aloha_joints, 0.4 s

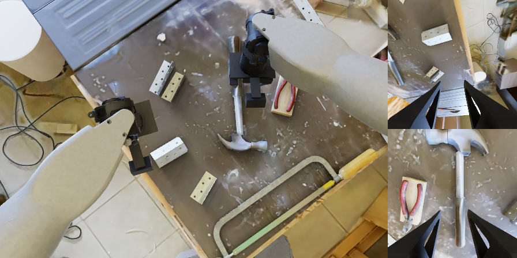R joints -66 -26 88 60 18 41 74, 662 -117 67, -17 4 -98, 25 97 0, 54. L joints 69 47 -89 -94 -39 -34 65, 615 171 150, 18 -1 -98, -2 100 -1, 47. Camera 436 85 914, 17 -5 -98, -26 -97 0
[1.202, 0.821, -1.549, -1.645, -0.682, -0.596, 1.133, 0.52, -1.154, -0.456, 1.535, 1.044, 0.307, 0.722, 1.299, 0.60]

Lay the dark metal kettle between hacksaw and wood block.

[1.195, 0.827, -1.557, -1.642, -0.673, -0.600, 1.141, 0.53, -1.143, -0.438, 1.540, 1.019, 0.326, 0.735, 1.275, 0.60]
